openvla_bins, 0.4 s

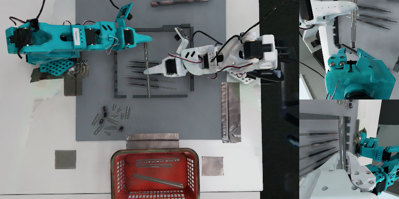R -4 -72 806, -90 10 43, -43 4 -90, 9. L -10 -148 809, 75 -9 66, -66 4 75, 21. Camera 865, -2 -1 -100

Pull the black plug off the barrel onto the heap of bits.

128 128 128 128 128 128 0 131 129 125 127 128 129 29
